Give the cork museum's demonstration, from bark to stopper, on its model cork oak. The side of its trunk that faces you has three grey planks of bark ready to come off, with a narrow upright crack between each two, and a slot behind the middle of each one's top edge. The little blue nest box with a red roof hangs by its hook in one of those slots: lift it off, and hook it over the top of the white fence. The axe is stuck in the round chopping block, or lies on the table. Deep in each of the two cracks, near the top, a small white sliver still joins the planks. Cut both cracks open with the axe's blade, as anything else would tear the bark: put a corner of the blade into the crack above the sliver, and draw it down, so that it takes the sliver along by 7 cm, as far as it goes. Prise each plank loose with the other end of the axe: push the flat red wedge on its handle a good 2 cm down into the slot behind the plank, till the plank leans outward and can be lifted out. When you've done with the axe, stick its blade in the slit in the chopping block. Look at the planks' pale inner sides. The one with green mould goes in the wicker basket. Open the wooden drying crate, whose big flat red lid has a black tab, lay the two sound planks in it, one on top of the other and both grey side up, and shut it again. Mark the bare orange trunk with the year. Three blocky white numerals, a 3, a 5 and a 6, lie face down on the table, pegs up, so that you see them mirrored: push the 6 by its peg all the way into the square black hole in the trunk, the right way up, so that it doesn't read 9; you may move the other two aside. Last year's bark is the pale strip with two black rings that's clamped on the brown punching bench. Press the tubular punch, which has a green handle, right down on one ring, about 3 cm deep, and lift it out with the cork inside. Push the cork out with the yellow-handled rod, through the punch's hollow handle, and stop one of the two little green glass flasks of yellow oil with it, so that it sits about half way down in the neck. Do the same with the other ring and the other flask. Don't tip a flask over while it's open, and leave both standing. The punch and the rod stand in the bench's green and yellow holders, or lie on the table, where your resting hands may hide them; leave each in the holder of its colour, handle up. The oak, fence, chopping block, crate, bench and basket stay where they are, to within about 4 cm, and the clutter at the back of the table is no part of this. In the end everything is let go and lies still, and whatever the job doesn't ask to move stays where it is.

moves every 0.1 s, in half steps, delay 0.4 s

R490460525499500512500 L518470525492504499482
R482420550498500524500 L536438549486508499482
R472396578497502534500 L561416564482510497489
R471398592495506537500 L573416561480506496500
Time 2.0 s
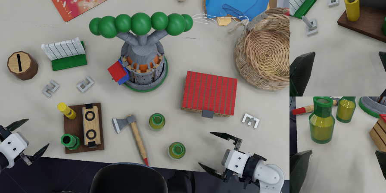C576 R540718269418538542540485591082e563687208 L429717281554556563564522426082e423684211

R469412589493506535500 L590432547478504496500
R468426579490506531500 L599446541478504496500
R479456546492504521500 L606470542478504496500
R491482519495502510500 L604486550480502498500
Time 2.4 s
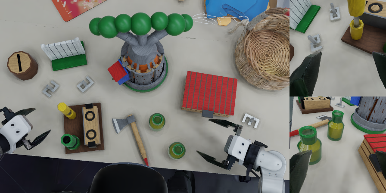C576 R538708276414530541540490591082e566686212 L434709287556561557560518422065e419680216

R498496502 L600510555478500498500
R500494502 L594528555476498498500
R500494504 L582550550474496500500
R500494504 L576560544476498504500
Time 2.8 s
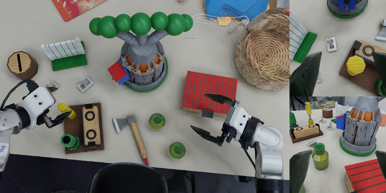C576 R533695290411517543544500590082e567686224 L451696298559564548556510418065e415672232

R500494504 L561554543484496505500
R500496502 L552540546492496507500
L527522532498496504500
L508508519502496504500
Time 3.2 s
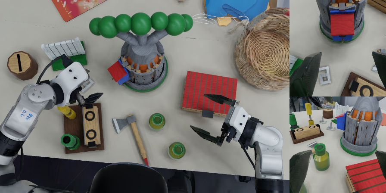C576 R532695290411516543544502590082e567686224 L472696309564566540554500416065e422672254

L497496510
L499492510
L501490508
L501490508
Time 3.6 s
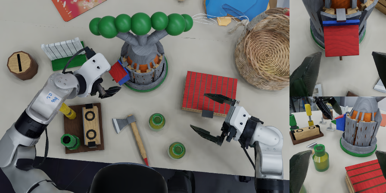C576 R532694290411516544544502590082e567686224 L481704315562570536554495416065e429676263

L501490508
L500490506
L500494504
hold
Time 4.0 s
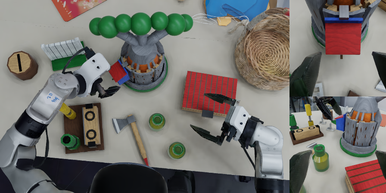C576 R532694290411516543544502590082e567686224 L480704315561570537555496417065e429676263

hold
hold
L509506507
L517516515502502498500
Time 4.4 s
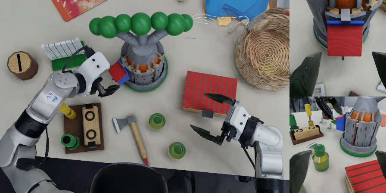C576 R532694290411516543544502590082e567686224 L480703316561570538555497417065e430676263

L521526518
L519530519502502500500
L513520513
L506510506
L500504500500500500467
L502502498500502500467
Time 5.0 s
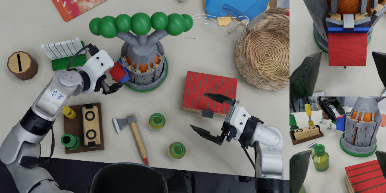C576 R532694290411516543544502590082e567686224 L483705318562568539555497417065e432678264

L502502498500502500479
L502504498500500500488
L502504498500500500488
L502502498500500500488
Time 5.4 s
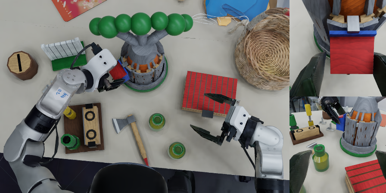C576 R532694290411516543544502590082e567686224 L484707320562568539555498417052e433679265

L502480496
L502456498
L470466502498478500490
L438486507498454498490
L411508513498428498490
L404508523498416500490
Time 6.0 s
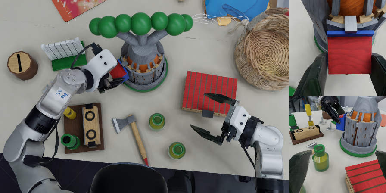C576 R532694290411516544544502590082e567686224 L484706320561568539555499416044e433679265

L404504529500412500490
L394506532498410502490
L388510535498410502490e542532503
L382512537496408502490e537516509
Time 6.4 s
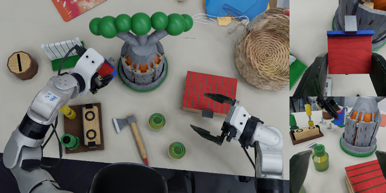C576 R532694290411516544544502590082e567686224 L474706322547569555577498436044e433682263

L403508538498424502490
L431504537498438500490
L454500526500464502490
L479502512500484502490
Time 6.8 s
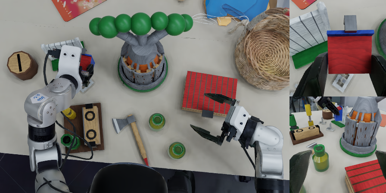C576 R532694290411516544544502590082e567686224 L456708328510570571599499486044e441691262

L494498502
L500496502
hold
hold
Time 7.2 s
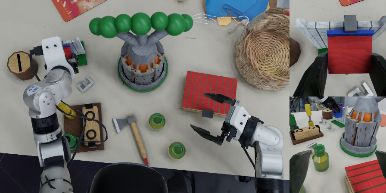C576 R532694290411516544544502590082e567686224 L445709333488571569598498520044e445690265

hold
hold
hold
hold
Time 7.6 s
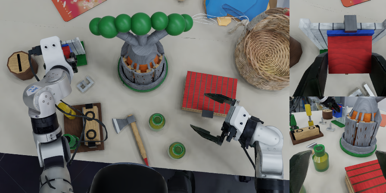C576 R532694290411516544544502590082e567686224 L445709334487571569598498521044e445690265

hold
L495496510504500504490
L491496517508498503490
L491496517508498503490
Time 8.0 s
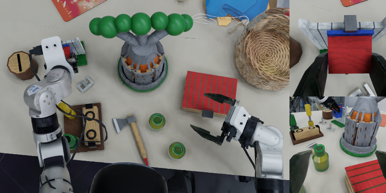C576 R533694290411516544544502590082e567686224 L445709333486571569598499520044e445690265

L497502508
L498504502
L498510500
L498516500
L498520500
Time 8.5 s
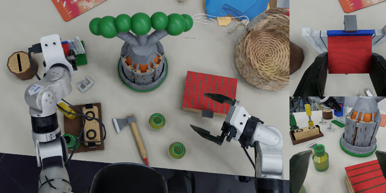C576 R533694290411516544544502590082e567686224 L444708336485568572598500520044e444690265

L498522498
L498522498
L498518498
L498514498
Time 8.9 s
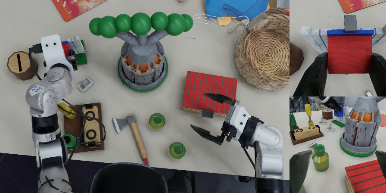C576 R533694290411516544544502590082e567686224 L444709336485567572598501520044e444690264

L498512498
L498512496
L498512496
L498512496
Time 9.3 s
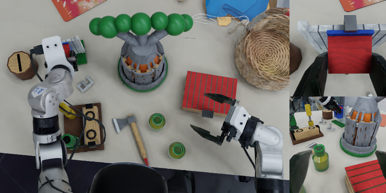C576 R533694290411516544544502590082e567686224 L444710336484567573598501521044e444691263

L498512496
L500510496
L500510496
L500504498
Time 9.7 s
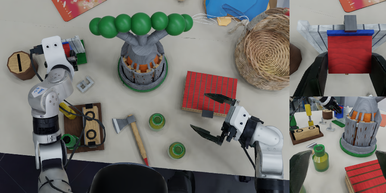C576 R533694290411516544544502590082e567686224 L444710336484566573598500521044e444691263

L500498500
L500496502
L500494506498500502490
L500494506
L500492506
L498496504
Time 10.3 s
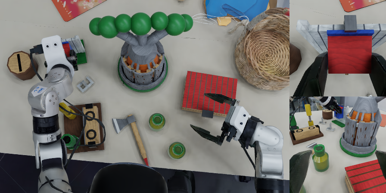C576 R533694290411516544544502590082e567686224 L444711337484567573598500521044e444691264

L500500504
L500504504
L498508502
L498504502
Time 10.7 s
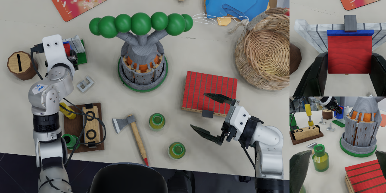C576 R533694290411516544544502590082e567686224 L444711337484568571598501521044e444690264

hold
hold
hold
R479504494509484487460 L500498502502498500519
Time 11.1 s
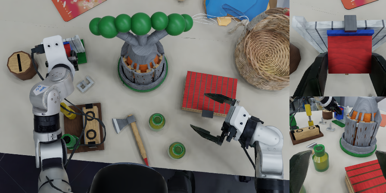C576 R533694290411516544544502590082e567686224 L443712337484568572598502521044e444691264

R461508489520470474460 L500498502502498500519
R438516481529452460462 L505472484500500500514
R426524474532442451481 L509448465
R422528472536436447492 L512452469
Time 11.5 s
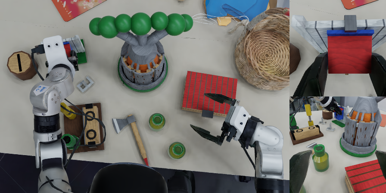C576 R532694291411516543544501590075e567686225 L443713337484567572598501521046e444691264

R423532470538434447500 L511472485
R427536467538432447500 L504490496
R429536467538432447500e489476567 L508494499e486496497
R435540467538432447500e485470569 L508496501e482494495
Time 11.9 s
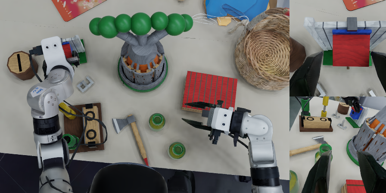C576 R524694289407527526521480596031e567686230 L443709335482568571597503523062e445691264

R441544464538432447500 L510498501
R447548464536432451500 L508506497
R455550461538430451500
R467552462538430449500e466474557
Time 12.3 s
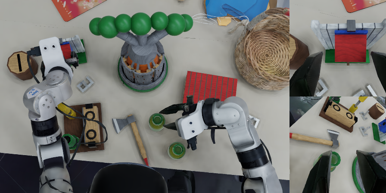C576 R509698284417556497467455583030e565683244 L443705333482567572598502522062e445691264

R475554462540428449500e464468555
R489560461538428449500 Le484494495
R493564458534430451500 Le482494495
R503558466534434451500
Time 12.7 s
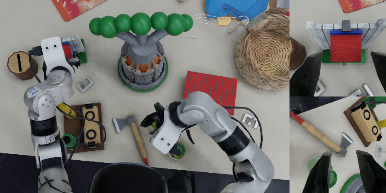C576 R501703279437576485430453554030e561680254 L445705333484567572598501521062e444690264

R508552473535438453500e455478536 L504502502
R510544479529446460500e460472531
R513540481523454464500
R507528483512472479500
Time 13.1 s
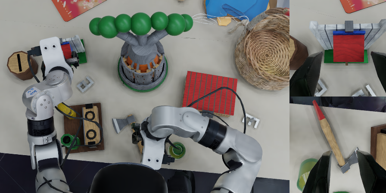C576 R497712273468594484405469508030e554676262 L444705333483567572598502521062e441690263

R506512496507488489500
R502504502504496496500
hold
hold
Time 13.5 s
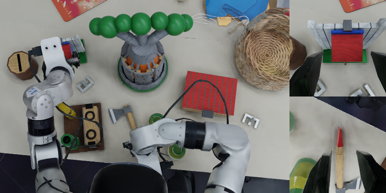C576 R498719268496600496405495470030e546673268 L444706333483567572598501521062e441690263

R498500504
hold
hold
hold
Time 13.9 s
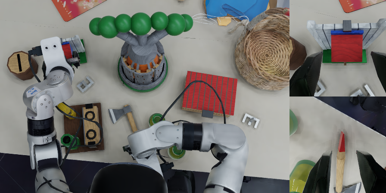C576 R499720267499600497406498467030e545673268 L444706333484567572598501521062e441689263

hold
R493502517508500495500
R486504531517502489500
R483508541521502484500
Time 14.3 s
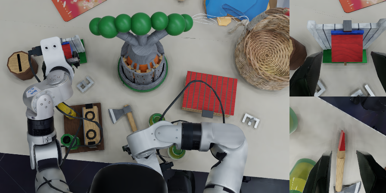C576 R499720268500600498406499466030e545673268 L444706333483567572598501521062e441689263

R485510545521504484500e457472519
R495528537515504489500e469474514
R502546522508504493500
R504540506
R502520504
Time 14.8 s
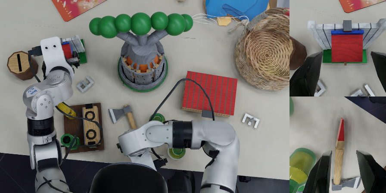C576 R496721273506600508407508465030e540672270 L444706333483567572598501521062e441689263

R502506502500502502475
R500502500500502502475
R500502500500502502487
R500500498498500502492
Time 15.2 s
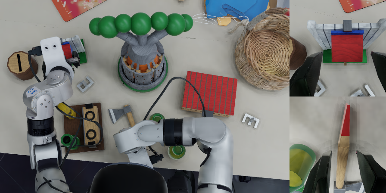C576 R496726276510599513407514467030e536670271 L444706333483567572598501521062e441689263

R500500498498500500492
R500500500498500500492
R498480500
R500460500
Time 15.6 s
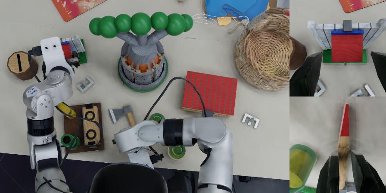C576 R496727277510599513406514468014e536670271 L444706333483567572598501521062e441689263

R498442500e501444512
R496436498e499434512
R500460494
R501488490
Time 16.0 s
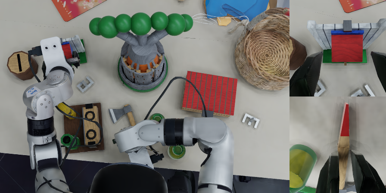C576 R496727277510599513406514468014e536670271 L444706333483567572598501521062e441689263

R500498496
hold
hold
hold
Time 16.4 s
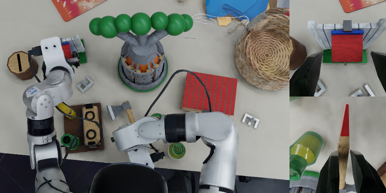C576 R496717277510599513407514467014e536661273 L444706333483567572598501521062e441689263

R498484506493514515490
R497472508486526529490
R491452509477544544490
R482440501472550550490e557474482
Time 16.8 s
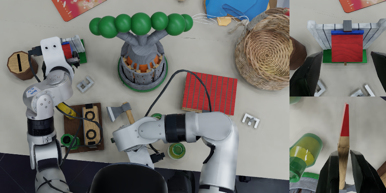C576 R496717276510599512407513467014e537661273 L444706333483567572598501521062e441689263

R478424500468562549490e553470480 L506462496510518495477
R476416496465566545490 L513424491519536492477
R474410496461570543490 L545410483529560488486
R478406500459572541490 L579422478531574482500e435470465
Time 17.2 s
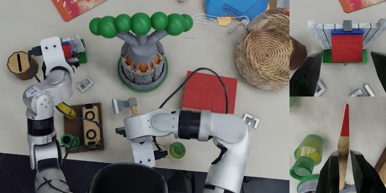C576 R497712278496600503401496485014e544659271 L444706333483567572598501521062e440689263

R484408505457572541490 L602442472530580478500e443480458
R489408509455570542490 L616450469532582475500
R498414524455570540490 L619462461530582474500
R503418536455568540490 L603460458532578475500
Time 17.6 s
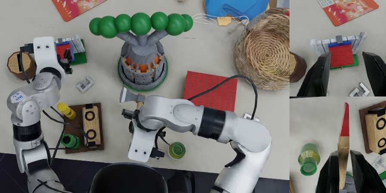C576 R494699279469595490408473529014e552655268 L447694332503558581600496499039e434686261

R510426549453570540490 L597458451532578475500
R514430557453568542490 L590458443532578475500
R521434561453566542490 L581458434532576475500
R525436562455564540490 L575460428530576476500
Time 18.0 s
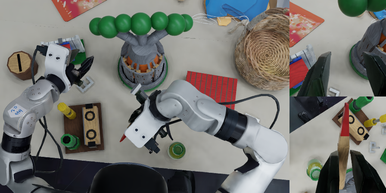C576 R493686280448584485432469567014e558653264 L464688326546543578588486456039e427684255

R522444554461556535490 L574458420528576476500
R519452545468546531490 L570458418528576478500
R512468527481528519490 L557464427525564480500
R507480514493512511490 L543472439519552485500
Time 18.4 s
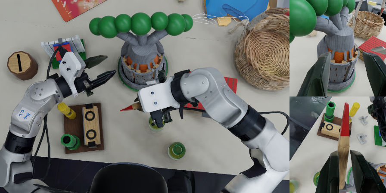C576 R496674290424564492477485596014e561653261 L483679315587517547549487414039e427684254

R500488504 L523486464509530491500
R500490502 L509494485504512496500
R500490502
R500490502 L498498502
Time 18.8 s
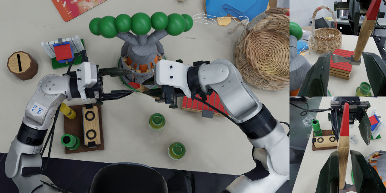C576 R499669297415552501502501600014e562652259 L495672301600499507507498400039e431686258

R500492502 L498498502
R500496502
L498498502
L496498502
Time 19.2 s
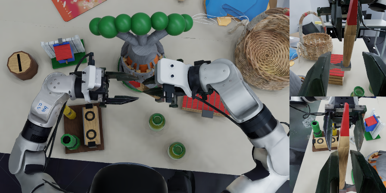C576 R499668297414552501503502600014e562652259 L498671298600497498498500400039e433686259

hold
hold
hold
hold
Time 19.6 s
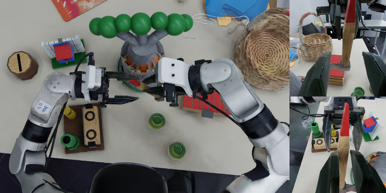C576 R499667298414551502503501600014e562652259 L498670298600496498498501400039e433686259

L514502501500498500500
L526502500500496498500
L534502497
L524502494
L520502496498498500500
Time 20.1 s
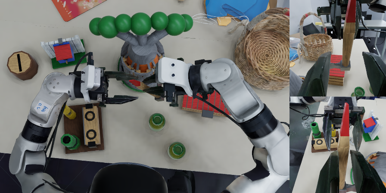C576 R499667298414551502503501600014e562652259 L497670298600496498498500400039e433687259

L518500497
L522500494
L522502496498500500500
L522500496
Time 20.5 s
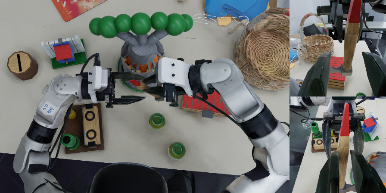C576 R499667298414551502503501600014e562652259 L501671298600495501501500400039e435688260

L520500496500498500500
L514500495
L510500495
L506502496500502502467
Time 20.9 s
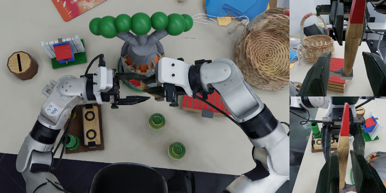C576 R499667298414551502503501600014e562652259 L504671298600494502502498400039e436689260

L504502496500502502467
L504500496500502502480
L502500498500500502492
L502500498500500502492
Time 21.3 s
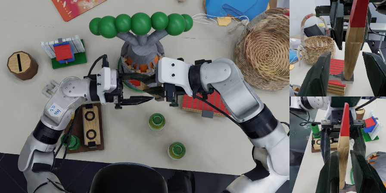C576 R499667298414551502503501600014e562652259 L506671298600494503503499400033e437689260

L502500500500500500492
hold
hold
hold
